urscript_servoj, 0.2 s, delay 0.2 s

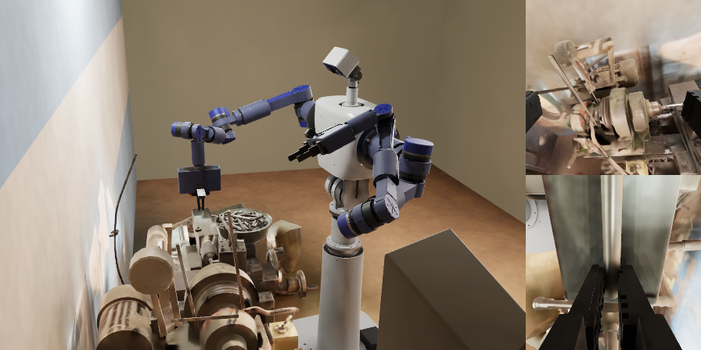R joints -16 90 34 -60 58 109 -34, 546 -95 209, -1 0 -100, 99 -11 -1, 7. L joints -7 52 -50 -143 -63 125 -58, 384 399 533, 92 0 -38, -12 -95 -29, 82. Camera 947 1680 990, -32 -88 -34, -94 34 0
servoj([-0.2809, 1.5675, 0.5932, -1.0466, 1.0060, 1.9052, -0.5948]) # right
rq_move(232) # right
servoj([-0.1278, 0.9051, -0.8712, -2.5036, -1.0923, 2.1745, -1.0102]) # left
rq_move(1) # left

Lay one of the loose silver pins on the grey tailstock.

servoj([-0.2869, 1.5676, 0.5906, -1.0486, 1.0003, 1.9008, -0.5928]) # right
rq_move(255) # right
